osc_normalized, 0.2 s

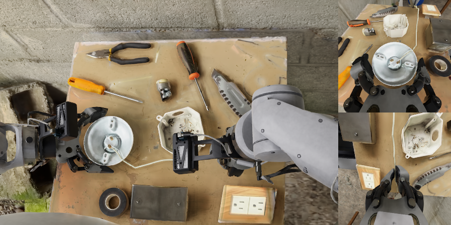R 294 -96 51, -4 42 -91, 99 11 1, 2. L 322 138 30, 20 -89 -40, -98 -22 0, 115. Camera 106 -192 956, 29 22 -93, 9 -98 -20

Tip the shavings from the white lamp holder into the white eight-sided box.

[-0.037, -0.002, -0.035, 0.000, -0.002, 0.011, 1.00, 0.000, 0.000, 0.000, 0.000, 0.000, 0.000, -0.80]
